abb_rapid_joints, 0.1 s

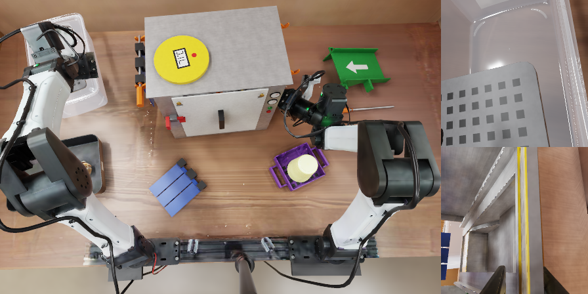R joints 0 115 45 44 -46 53, 445 -132 82, 63 72 -31, 3 -42 -91, 17. L joints 17 116 92 -21 -10 16, 516 457 159, 60 38 -70, 24 -93 -29, 92. Camera 64 30 783, 30 0 -96, -2 -100 -1
T_ROB_R: MoveAbsJ [0.1,114.9,45.3,43.8,-46.4,52.8], vmax, fine, tool0;
T_ROB_R: g_MoveTo 17.3;
T_ROB_L: MoveAbsJ [16.8,116.1,92.3,-21.0,-10.1,15.6], vmax, fine, tool0;
T_ROB_L: g_MoveTo 92.2;

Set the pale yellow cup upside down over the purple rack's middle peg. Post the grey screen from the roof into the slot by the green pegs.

T_ROB_R: MoveAbsJ [-0.9,115.3,45.6,44.2,-45.8,52.6], vmax, fine, tool0;
T_ROB_R: g_MoveTo 15.8;
T_ROB_L: g_MoveTo 91.7;
